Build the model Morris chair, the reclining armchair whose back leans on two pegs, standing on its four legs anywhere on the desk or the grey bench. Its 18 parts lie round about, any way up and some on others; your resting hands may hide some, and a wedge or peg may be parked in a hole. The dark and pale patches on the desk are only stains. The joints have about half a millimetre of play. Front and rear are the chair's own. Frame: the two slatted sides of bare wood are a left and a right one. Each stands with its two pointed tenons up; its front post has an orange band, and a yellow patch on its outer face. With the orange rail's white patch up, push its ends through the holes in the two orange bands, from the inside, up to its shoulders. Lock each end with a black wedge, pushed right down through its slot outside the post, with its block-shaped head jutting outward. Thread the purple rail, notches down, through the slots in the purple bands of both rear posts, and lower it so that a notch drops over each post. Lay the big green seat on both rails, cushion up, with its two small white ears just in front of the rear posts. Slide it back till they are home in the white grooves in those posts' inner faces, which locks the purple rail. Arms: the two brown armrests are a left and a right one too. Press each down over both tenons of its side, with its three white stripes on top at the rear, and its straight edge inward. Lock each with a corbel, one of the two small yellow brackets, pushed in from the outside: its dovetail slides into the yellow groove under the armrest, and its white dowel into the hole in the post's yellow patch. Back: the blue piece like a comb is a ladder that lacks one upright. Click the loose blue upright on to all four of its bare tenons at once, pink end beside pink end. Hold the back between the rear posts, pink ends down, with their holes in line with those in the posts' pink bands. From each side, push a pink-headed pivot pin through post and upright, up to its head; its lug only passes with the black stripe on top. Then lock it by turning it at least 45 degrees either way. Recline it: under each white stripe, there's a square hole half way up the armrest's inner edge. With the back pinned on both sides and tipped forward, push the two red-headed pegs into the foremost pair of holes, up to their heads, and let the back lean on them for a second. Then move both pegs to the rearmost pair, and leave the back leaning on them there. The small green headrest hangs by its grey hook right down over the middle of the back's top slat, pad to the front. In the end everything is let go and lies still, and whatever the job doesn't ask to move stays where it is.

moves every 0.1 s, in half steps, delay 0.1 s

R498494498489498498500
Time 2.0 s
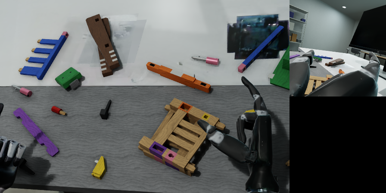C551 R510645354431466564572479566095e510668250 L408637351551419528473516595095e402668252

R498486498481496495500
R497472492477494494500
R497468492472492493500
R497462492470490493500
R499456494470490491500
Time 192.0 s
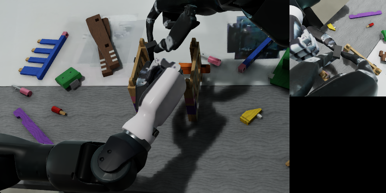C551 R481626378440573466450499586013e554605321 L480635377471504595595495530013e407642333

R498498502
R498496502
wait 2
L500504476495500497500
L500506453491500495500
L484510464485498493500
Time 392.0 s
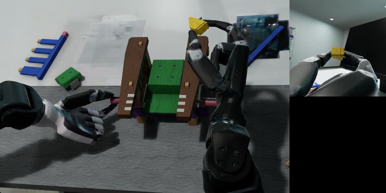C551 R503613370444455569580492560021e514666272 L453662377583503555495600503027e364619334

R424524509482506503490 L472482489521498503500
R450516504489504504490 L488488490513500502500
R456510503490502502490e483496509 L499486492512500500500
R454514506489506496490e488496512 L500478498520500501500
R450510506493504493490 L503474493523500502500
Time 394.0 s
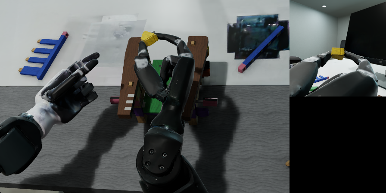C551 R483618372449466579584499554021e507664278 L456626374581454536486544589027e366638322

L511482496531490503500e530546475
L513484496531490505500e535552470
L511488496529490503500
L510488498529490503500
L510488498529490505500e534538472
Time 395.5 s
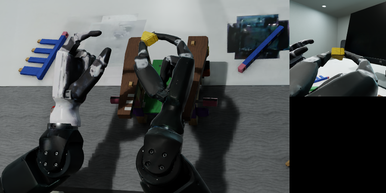C551 R483618372449466579584498554021e509664280 L463614372586452518458455579027e386657311

L510508500523482516500
L508514501521482519500
L508512499522482521500
L512510498522484521500e514508489
L512510498520484523500e516510487
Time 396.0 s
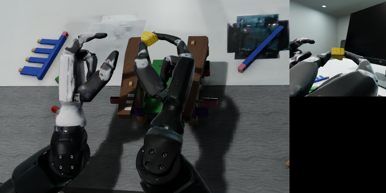C551 R483618372449466579584498554021e509664280 L466616371590462522457432559027e390659310

L510512500518482523500
L508518499517482526500
L510516496517484526500
L509512494515484526500
L518510501512488520500e513506494
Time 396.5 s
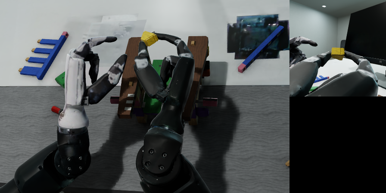C551 R483618372449466579584498554021e509664280 L469619371593478531467415540027e392659309

L525506504506492513500e523508494
L523506506501494508500
L521504505
L519502505
L519498505
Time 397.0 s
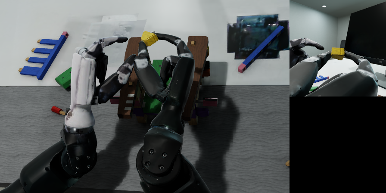C551 R483618372449466579584498554021e509664280 L473620372592486536473410535027e395660309

L519498503
L517498505
L515498504
L511498502e515504495
L506498499e511504494
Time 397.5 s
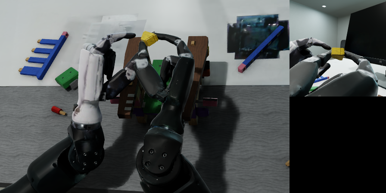C551 R483618372449466579584498554021e509664280 L477620373593486535473410535027e398660310

hold
hold
hold
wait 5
L507498505
L512494508500498502500
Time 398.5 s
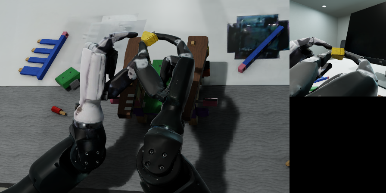C551 R483618372449466579584498554021e509664280 L477620373593486535473410535028e399660310

L514492508
L512488508
L514490508
L515492507
L515494506
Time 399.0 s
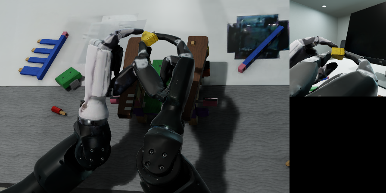C551 R483618372449466579584498554021e509664280 L480619374592487536474410535028e402660311

L509494503502500500470
L502496502502500500470
L500496502500500500494
L502498502500500500494
L500496502500500500494
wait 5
R500500500500500498522
R500500500500500498522
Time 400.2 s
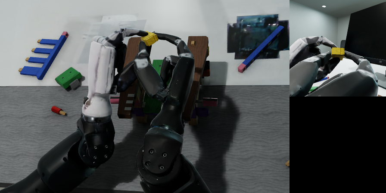C551 R483617372449466579584498554021e509664280 L481619375592487536474410534011e403659312

R500500500500500500513
R500502500500500500505
hold
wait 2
R517508481501500496500
R534516460501500492500
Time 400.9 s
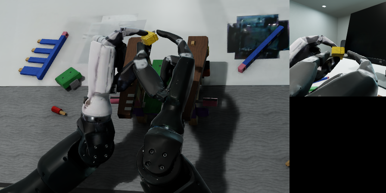C551 R483617371448466579584498554032e511664279 L482618375592487536474410534010e403659312

R553522469503500481523
R560522484505500469523
R562518495506500462512
R559514500507498460500
R553512501509498460500 L482486503494504499494
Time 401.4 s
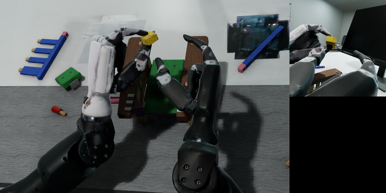C551 R493621366440474576580479556053e527663274 L482618375592487536474410534010e403659312

R549514500507498458500 L465472506487506498494
R541514501507498460500 L460448517483510495494
R539510503509498460500 L470436523479514494494
R525506504504500475500 L482452515489508498494
R521506503504500475500e532484497 L484464515489508496494
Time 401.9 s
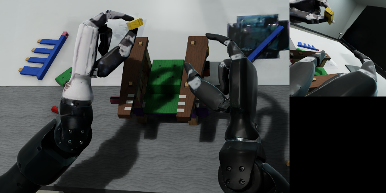C551 R503624366433490574568452555053e546657272 L476610378595489529475417551010e398657314

R517508503507498468500 L482482525477514494494e493494509
R519512507508498464500 L475502533473516495494e489496504
R517510507508498462500 L471518533475516494494
R512510508507496460500 L471530533473516495494
R510508509507496460500 L472532535473514495494
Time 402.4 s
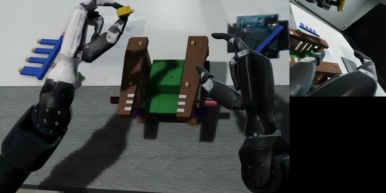C551 R506626367431505572551432553053e555652272 L472611384598490517480433571010e395655317

R510508509508496462500e528476507 L472530535473514495494
R509506507508496462500e523478506 L474532535473516495494
R510508509508498464500 L474530535475516496494
R512506510508498464500 L474530537475514496494
R510506509508498462500 L472530537473514495494
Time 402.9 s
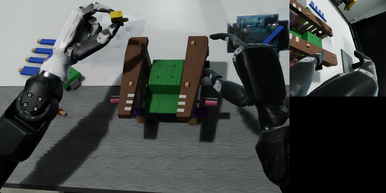C551 R507629369434523571524416549053e562646274 L467620391599487504490455589010e390653318

R509508507508496462500 L472530537473514495494
R510506509508496462500 L472538537473514497494
R512508510508498462500 L474544537473516495494
R510506510508498464500e516478509 L479556532477514496494
R510506509506498464500e514480510 L487564529481510497494
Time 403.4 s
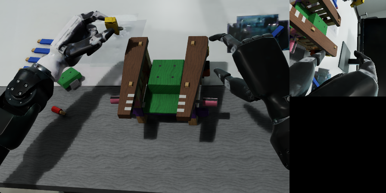C551 R508631370442539572494410544053e568639277 L461631399598482493503480598010e387650322

R505502507504498477500 L493546517487506498494
R507500507506498477500 L494542515489506498494
R507506507509496468500 L496542513491508497494
R507506507508496462500 L494550515489504498494
R510506509508498462500 L494550515489504498494
